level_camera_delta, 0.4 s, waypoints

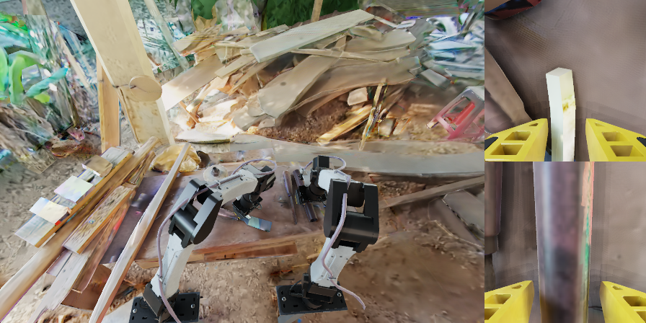R 259 804 480, -3 97 25, 99 0 12, 48. L -3 806 430, -20 98 8, 70 8 70, 28. Camera 826, -1 76 65, 100 1 0

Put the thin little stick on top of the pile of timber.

R498436483499500500501 L495505502501501499499
